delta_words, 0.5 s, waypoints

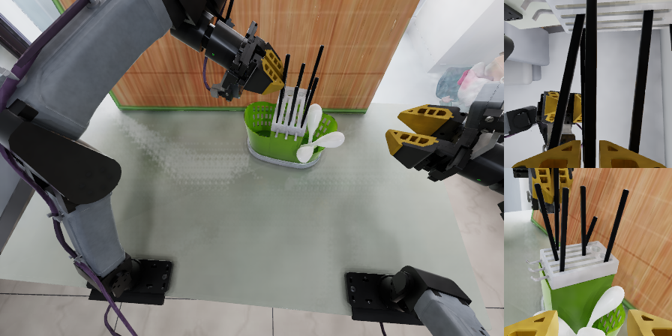R 236 273 195, -74 12 66, 65 -12 75, 34. L 40 267 292, 85 47 -25, 30 -3 95, 6. Camera 551, -3 91 41, 100 3 0

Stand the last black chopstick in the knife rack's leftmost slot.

R left 1 near 1 tipaway 0 open 1 L down 1 tipright 1 open 28
